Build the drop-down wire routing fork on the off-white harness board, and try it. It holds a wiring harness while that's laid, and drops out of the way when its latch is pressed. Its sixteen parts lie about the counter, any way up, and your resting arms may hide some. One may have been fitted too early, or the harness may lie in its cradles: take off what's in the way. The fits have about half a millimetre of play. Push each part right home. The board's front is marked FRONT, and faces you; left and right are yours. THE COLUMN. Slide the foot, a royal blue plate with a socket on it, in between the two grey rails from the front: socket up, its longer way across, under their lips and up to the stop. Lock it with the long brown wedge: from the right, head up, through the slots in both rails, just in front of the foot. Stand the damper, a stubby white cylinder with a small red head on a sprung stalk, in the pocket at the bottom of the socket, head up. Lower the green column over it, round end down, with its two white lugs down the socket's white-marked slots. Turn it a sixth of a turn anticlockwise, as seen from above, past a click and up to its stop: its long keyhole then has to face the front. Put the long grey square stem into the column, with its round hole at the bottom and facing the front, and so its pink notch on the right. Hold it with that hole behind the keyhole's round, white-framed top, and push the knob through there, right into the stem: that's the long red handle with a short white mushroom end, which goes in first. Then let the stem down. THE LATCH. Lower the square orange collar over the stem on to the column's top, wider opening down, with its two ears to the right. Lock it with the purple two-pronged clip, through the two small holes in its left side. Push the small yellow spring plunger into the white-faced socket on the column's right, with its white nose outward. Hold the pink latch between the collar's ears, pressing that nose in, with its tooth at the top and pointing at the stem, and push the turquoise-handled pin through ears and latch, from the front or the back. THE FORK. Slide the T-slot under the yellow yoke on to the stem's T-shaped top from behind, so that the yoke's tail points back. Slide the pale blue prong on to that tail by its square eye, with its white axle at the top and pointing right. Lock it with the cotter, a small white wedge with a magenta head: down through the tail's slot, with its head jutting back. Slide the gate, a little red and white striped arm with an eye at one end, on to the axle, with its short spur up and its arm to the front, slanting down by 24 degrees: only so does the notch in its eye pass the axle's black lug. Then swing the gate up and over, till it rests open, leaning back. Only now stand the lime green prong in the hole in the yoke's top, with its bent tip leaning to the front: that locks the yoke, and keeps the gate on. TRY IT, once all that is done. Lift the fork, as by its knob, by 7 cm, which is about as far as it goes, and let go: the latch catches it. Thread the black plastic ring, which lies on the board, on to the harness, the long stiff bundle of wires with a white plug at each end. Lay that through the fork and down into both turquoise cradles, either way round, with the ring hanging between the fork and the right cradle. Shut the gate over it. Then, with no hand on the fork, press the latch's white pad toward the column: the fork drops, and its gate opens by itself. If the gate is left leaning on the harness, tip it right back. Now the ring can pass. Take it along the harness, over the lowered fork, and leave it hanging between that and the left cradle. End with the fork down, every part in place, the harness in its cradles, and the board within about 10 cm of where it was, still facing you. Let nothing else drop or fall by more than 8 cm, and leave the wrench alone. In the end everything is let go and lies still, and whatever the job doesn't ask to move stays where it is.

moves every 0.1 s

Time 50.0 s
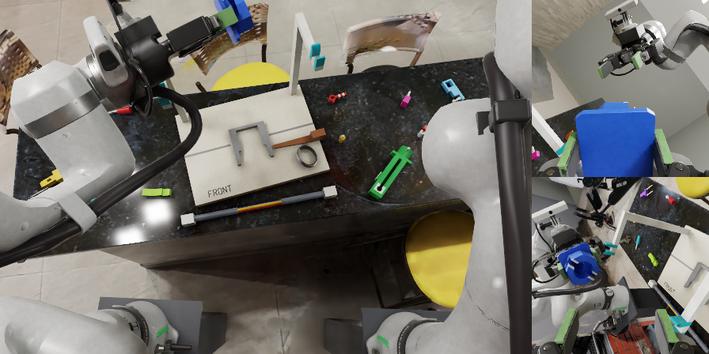C571 R525614381417545467529585543066e571590287 L488620359588490546519418446061e419566226

R469507488506488516500
R469507486505490518500
R467506483505491520500
R472504486504493517500
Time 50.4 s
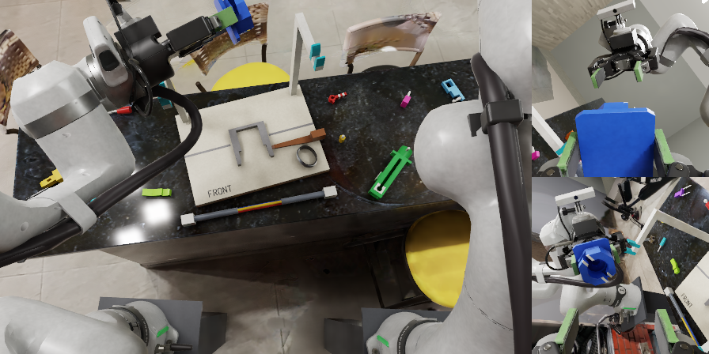C571 R516617375415532458509587548066e569591288 L488620359588490546519418446061e419566226

R468505484505495518500
R467503482505496520500e495490489
R470501483504497519500e497489489
R472500485504500515500
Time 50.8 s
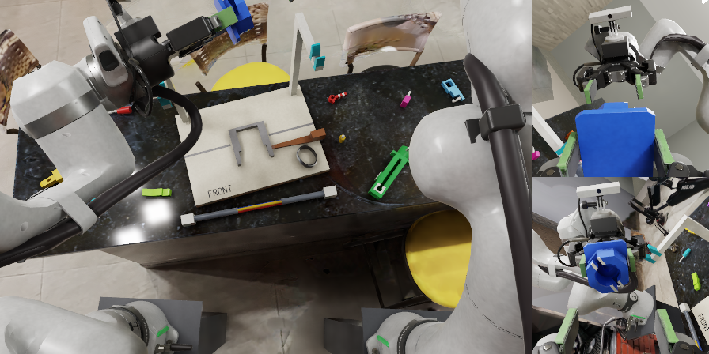C571 R508619369415519451490586550066e567590287 L488620359588490546519418446061e419566226

R477499491503502511500
R480498494503504508500
R481498497503505507500
R482498499503505506500
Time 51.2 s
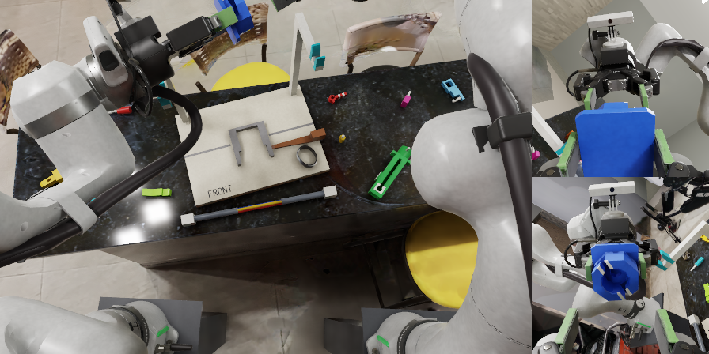C571 R504619364414513450483585550066e567588285 L488620359588490546519418446061e419566226

R483499500503505505500
R484500501503505504500
R484501502503505504500
R485501503503505504500
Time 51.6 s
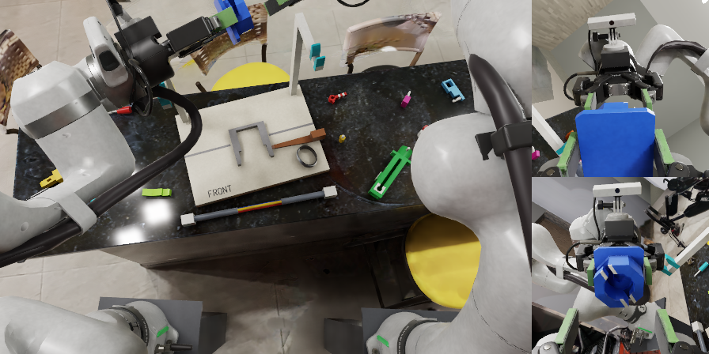C571 R501619362414511450481584551066e566587283 L488620359588491546519418447061e419566226

R486501504503505503500
R489500506502505503500
R491499507502505502500
R493499508502505502500
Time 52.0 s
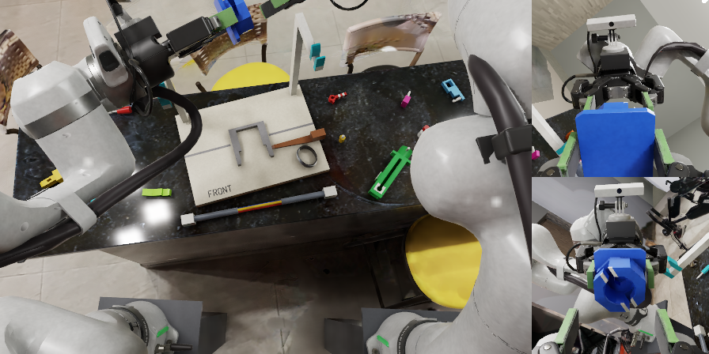C571 R499620361414510450480584551066e566586282 L488620359588491546519418447061e419566226

R493499508503505502500
R493500509503505502500
R493500509503505501500
R494500507502504501500
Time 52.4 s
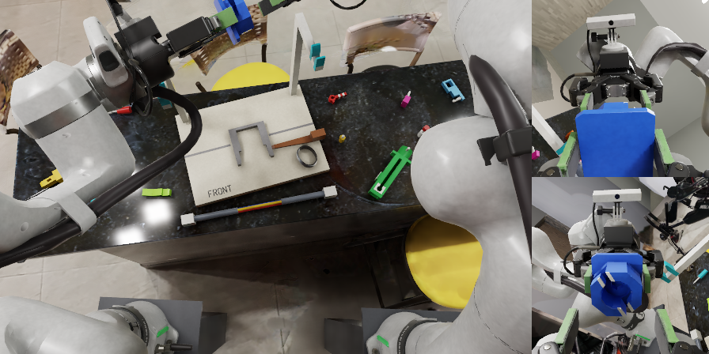C571 R498620363413509452480583552066e565586282 L488620359588491546519418447061e419566226

R496500504
R499500502
hold
hold
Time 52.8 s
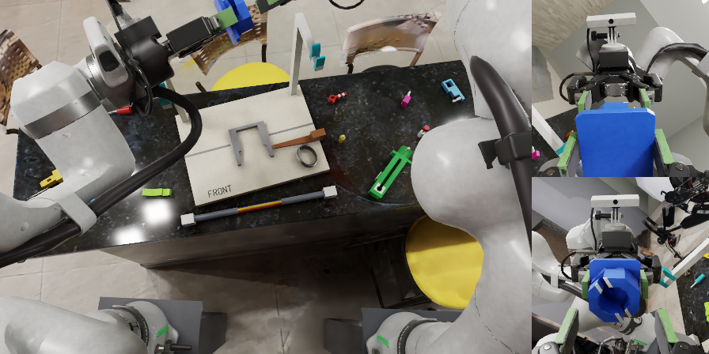C571 R497619363412509454481582554066e565585281 L488620359588491546519418447061e419566226

hold
hold
hold
hold
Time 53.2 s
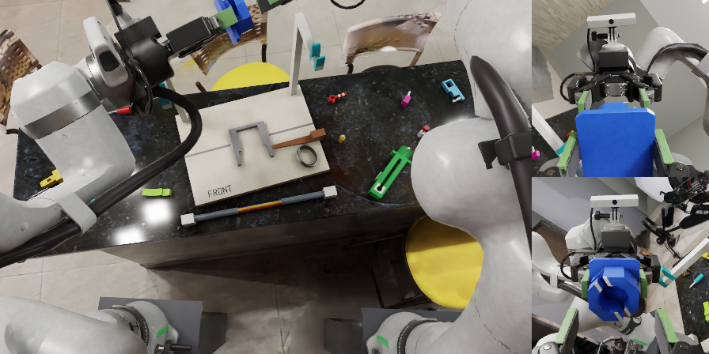C571 R498619363412509454481582554066e565585281 L488620359588491546519418447061e419566226

hold
R493500495
R487500491
R484500488
R483500489
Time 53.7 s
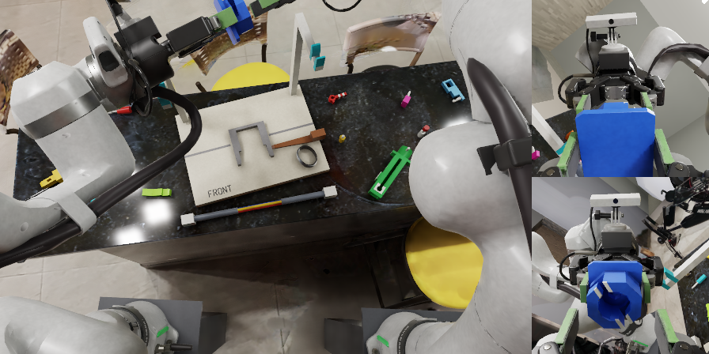C571 R494620361412509453480582553066e564584280 L488620359588491546519418447061e419566226

R486500490
R490500492
R494501495
R495501496
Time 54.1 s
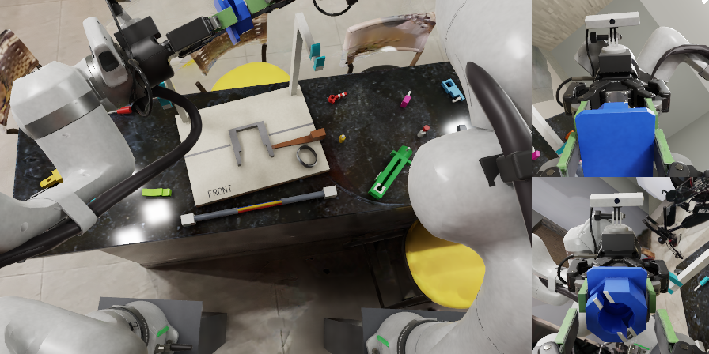C571 R491620359412509454480582553066e563583278 L488620359588491546519418447061e419566226

R494501496
R492501495
R491501495
R493500496
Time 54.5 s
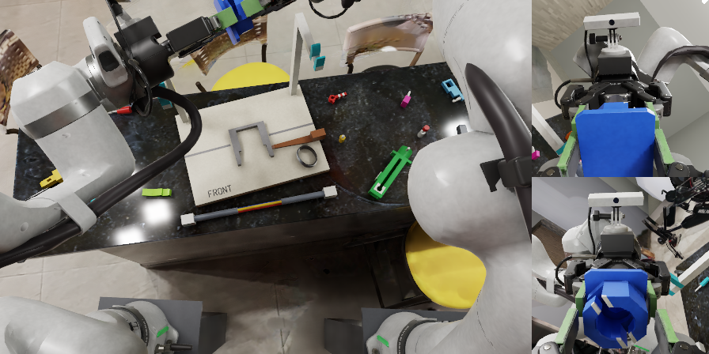C571 R489620358412509454481582553066e563583277 L488620359588491546519418447061e419566226

R496500497
R499499499
hold
hold
hold
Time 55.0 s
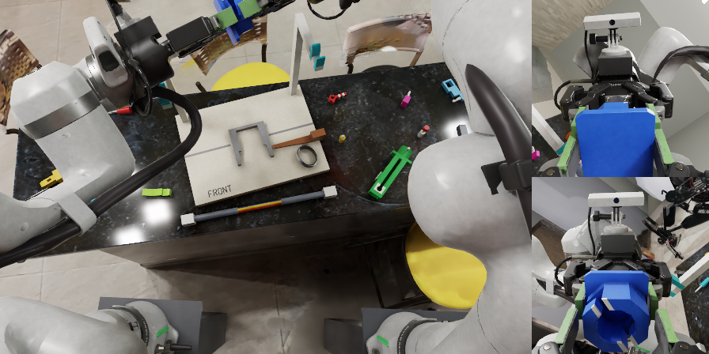C571 R488620358412509454481582553066e563582276 L488620359588491546519418447061e419566226

R500500499500500500460
R499500499500500500460
R500500499500500500460
R500500500500500500460
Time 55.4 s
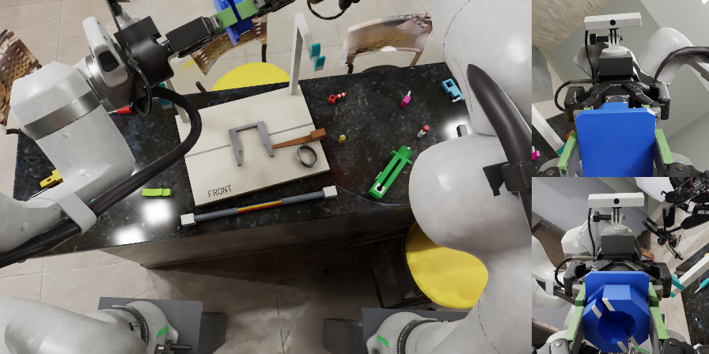C571 R488620358412509454481582554054e563582276 L488620359588491547519418447061e419566226

R500500500500500499460
R500500499500500499460
R501500499
hold
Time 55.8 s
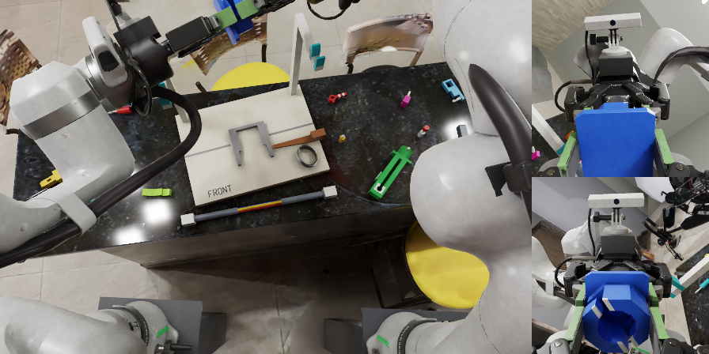C571 R488620358412509454481582554054e563582276 L488620359588490547519418447061e419566226

hold
hold
hold
hold
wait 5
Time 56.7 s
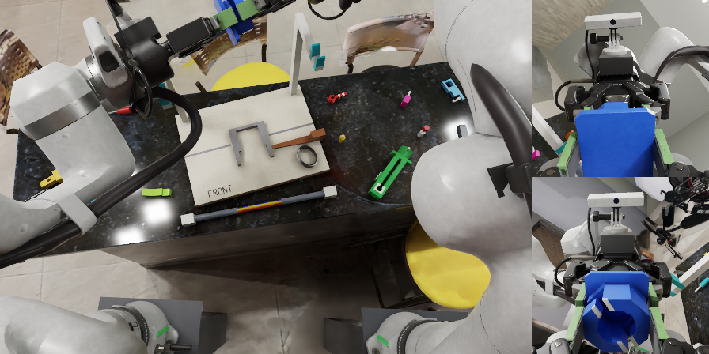C571 R488620357412510454481582554054e563582276 L488620358588491546519418447061e419566226

hold
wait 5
L499501502500500500514
L499501502500500500512
L499501502500500500512
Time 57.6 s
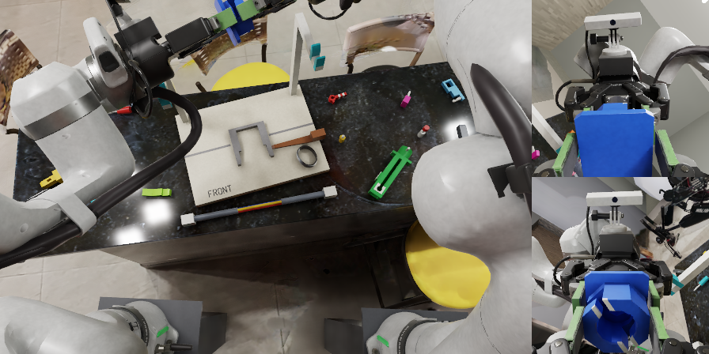C571 R489620357412511454482582554054e563582276 L488620359588491547519418447069e419566226

L500500501500500500507
R499498501
R499497501
R499497501
R499497501
R499498501
R499498501
R499498501
R499498501 L493501496
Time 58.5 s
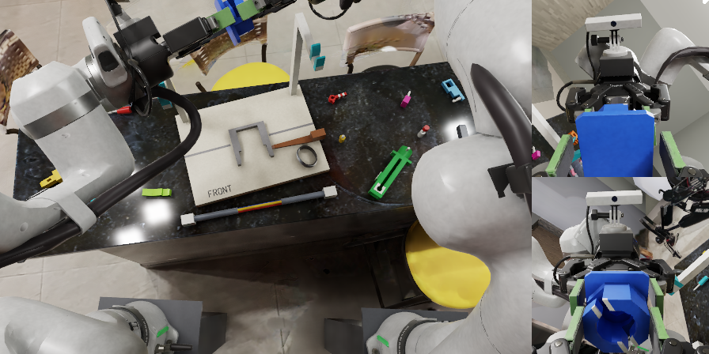C571 R488620358412510454482582554054e563582276 L488620359588491547520418447073e419566226

L487502493
L482502490
L483501490
L484499486
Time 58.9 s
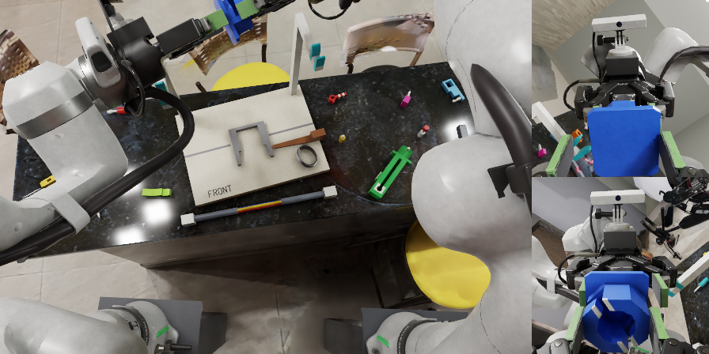C571 R488620358411510455482582554054e563582276 L484622359588492547521418447073e419566226

L485499485
L486498483500501497500
L487497483500501497500
L488496483500501497500
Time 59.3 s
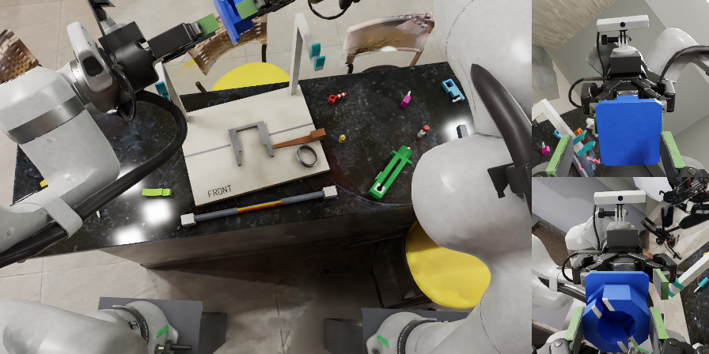C571 R488620358411510455482582554054e563582276 L481623358588492548522418447073e418566225

L488496483500501497500
L489495483500501497500
L491495485500501497500
L494495486500501497500
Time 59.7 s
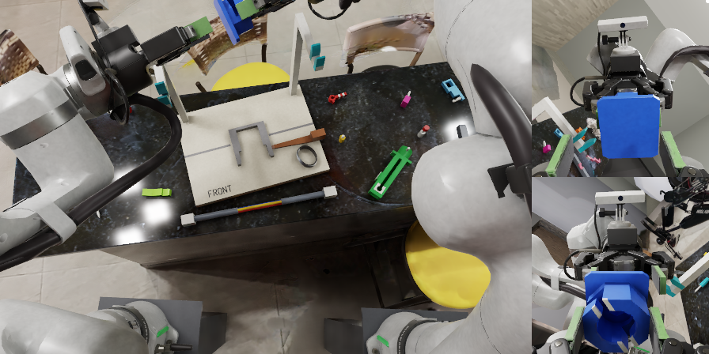C571 R488620358412510454482582554054e563582276 L479623357587492548522418447073e418566223

L496495487500502497500
L497496488500502497500
L497496488
L497496489
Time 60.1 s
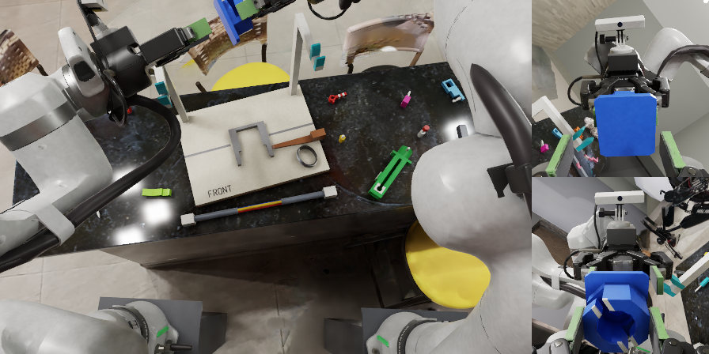C571 R488620357412510454482582553054e563582276 L479622356588491547520418447073e418567223

L497497490
L497497493
L498498496
L500499498
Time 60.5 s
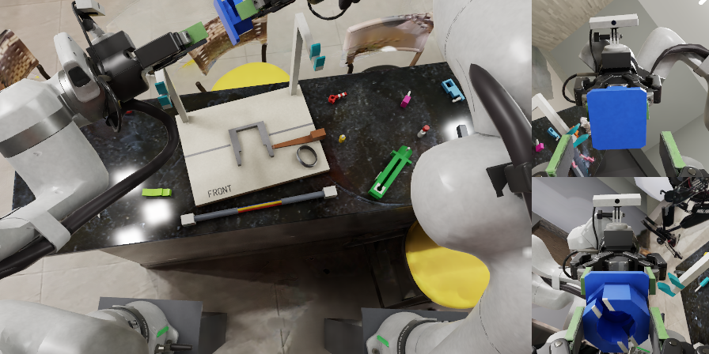C571 R488620358412510454481582553054e563582276 L478622353588490546519418447073e417567221

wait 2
L501501502
L501501502
L501501502
L501501502
L501501502
L501501502
L501501502
R507509498504497497490 L487502495498500504500
R515518498509495493490 L474504488496500508500
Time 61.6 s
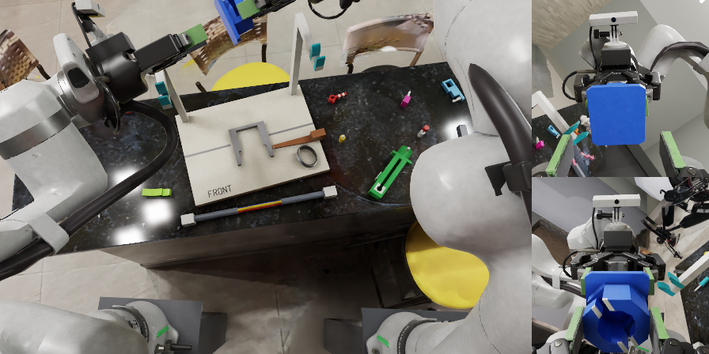C571 R489621358412511454482582554055e563582276 L477622352589492545519417447073e417567219

R514518498509495493490 L474502489496499507500
R511526492512493490490 L474499489494498511500
R507533487516491487490 L478501487492498516500
R503542481519489485490 L480502486490498520500
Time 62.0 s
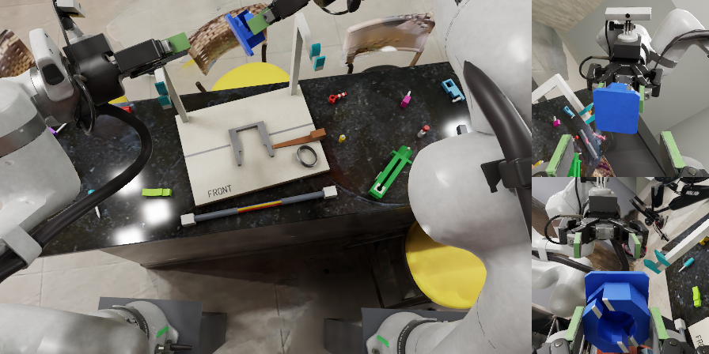C571 R493628356417524450485578561054e562582277 L470624349590506544529417453073e417569213

R499547480521490484490 L481499487490497522500
R498535485517493488490 L486497492493497516500
R499534484517493488490 L486497491493497516500
R503537481518493488490 L485501490492497518500
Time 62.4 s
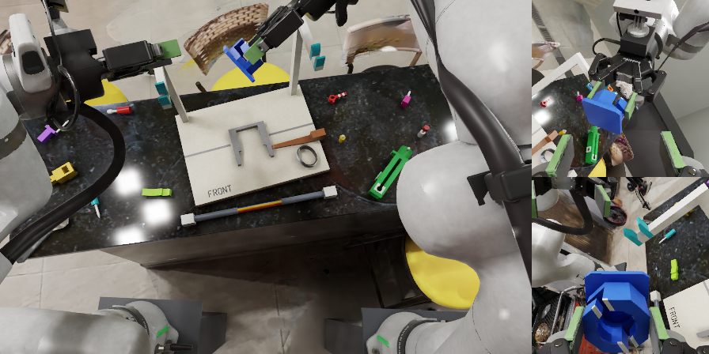C571 R491640352427542447488569571055e559582275 L466625345587525542543419460073e419572204

R505531483515495490490 L487502493493497515500
R504533480516495490490 L485500490493496516500
R505538478517494489490 L482502487493497517500
R505534479515494491490 L484502488494497515500
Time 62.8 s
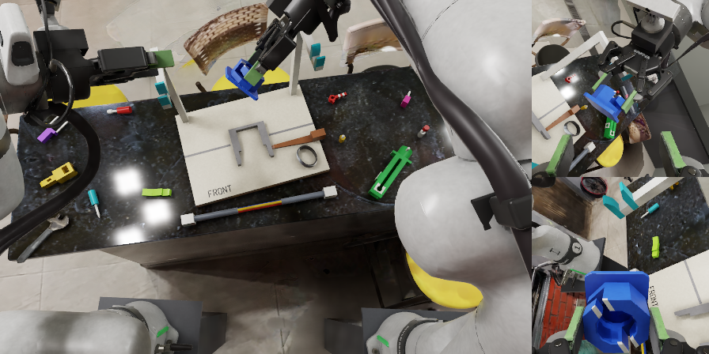C571 R491650349436557449491560579055e558580271 L461626341581542540556423468073e422574199

R505536477515493490490 L481500484494497516500
R506540476516493490490 L480501479493497517500
R507535478515494491490 L483500479494498515500
R507537477516493491490 L482499474493498515500
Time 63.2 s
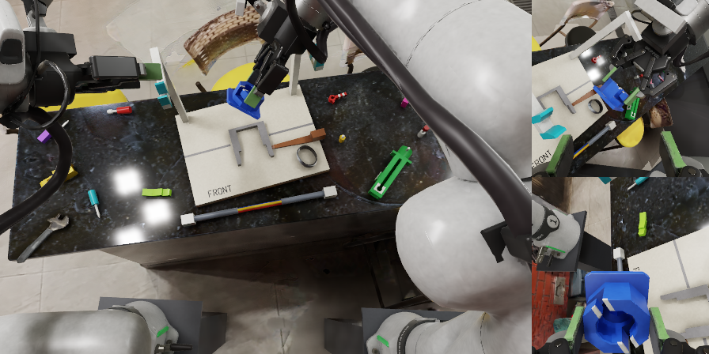C571 R491661345445569453492552585055e556578266 L455628336573558537568431474073e426577194

R508539476516492490490 L481499470492498516500
R508534478515493492490 L483499473493498514500
R507537476515492491490 L483497471493497515500
R508539476516491490490 L483496469493497517500
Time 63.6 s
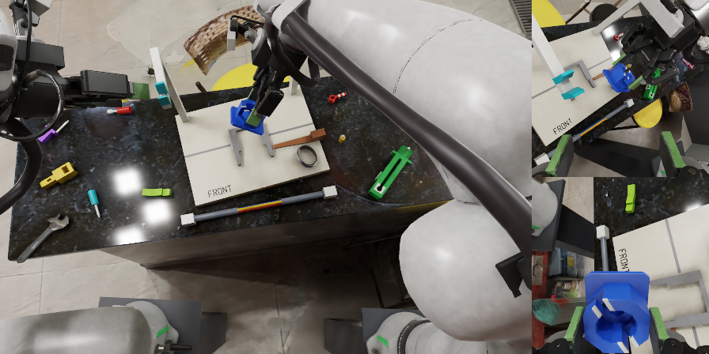C571 R492673342456580459492542590055e556576262 L450629327563571532578440481073e430580188

R507532478514492492490 L487496474494497515500
R506534476515491492490 L492494483497498510500
R507536476517490491490 L497495492499498505500
R508531478515490492490 L499497497
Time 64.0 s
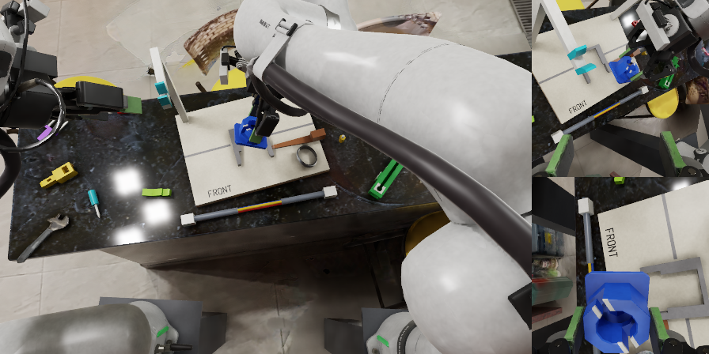C571 R493685338467588467490532594055e555575259 L447628322555578530583447485073e434584184

R507532475516490491490 L500498499
R507535476517489489490
R507529478515490491490
R506531476516490490490 L501498499
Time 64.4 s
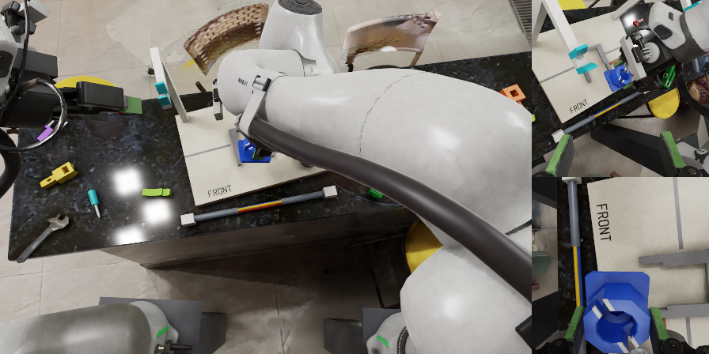C571 R494697334479595477485521597055e553574256 L447628322555578530584447485073e434584184

R507533477517490489490 L501498499
R506527479515492491490 L500498500
R504528480514492491490
R504526485514492491490e502497495
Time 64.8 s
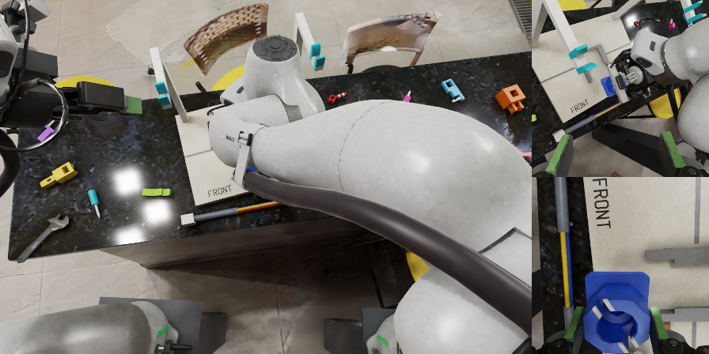C571 R495707330491599488480510598055e551574254 L447628321554578531584448485073e435584184

R504526488513492492490e500499498
R502521491511493494490
R502518495508494497490
R501515498506495498490
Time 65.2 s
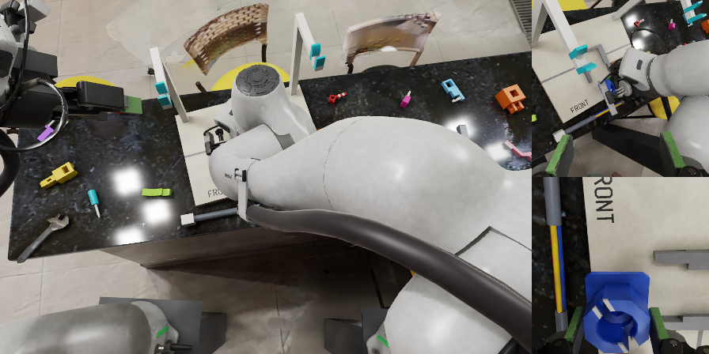C571 R496714329498600495477504597055e549575255 L447628321554578531584448485073e435584184

R500513500505496499490
R499511500505496500490
R498510500504496500490
R498509499504496500490
